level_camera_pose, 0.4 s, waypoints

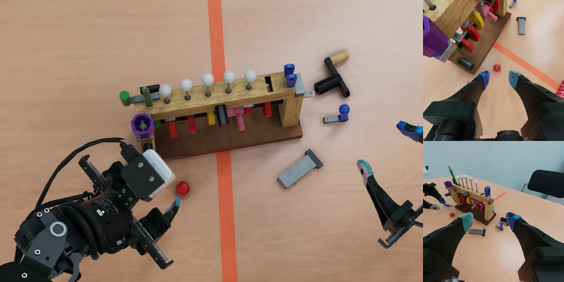R 204 761 227, -66 10 75, 74 -7 66, 59. L -61 849 194, 55 70 45, 63 0 -77, 33. Camera 918, 0 95 30, 100 0 0
R551690307434510575574493566059 L485712299555570545563500423033

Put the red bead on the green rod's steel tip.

R551690307434510575574493567060 L486716300557571543561499420034
